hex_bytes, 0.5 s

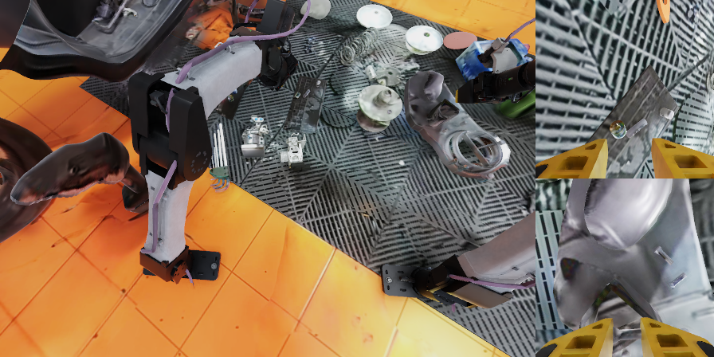R 537 460 381, -8 93 37, 100 7 6, 17. L 37 464 481, 30 79 53, 70 -56 44, 28. Camera 565, -3 95 31, 100 3 0

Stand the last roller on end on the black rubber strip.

7179648C67A67648A8FFF6E97F28D98D27CA6C2B70
